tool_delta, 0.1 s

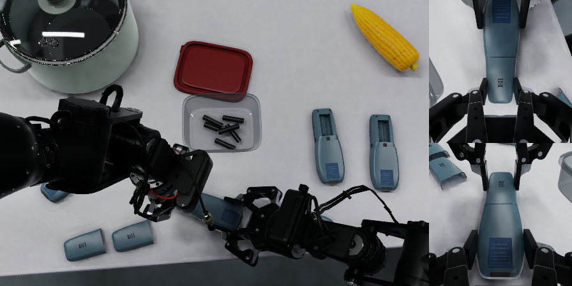R 13 858 137, -75 58 32, 39 0 92, 52. L -70 853 173, 19 98 -7, -38 1 -92, 41. Camera 877, -1 95 31, 100 1 0

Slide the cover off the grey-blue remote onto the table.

R499501500500500500460 L490501497500500501459
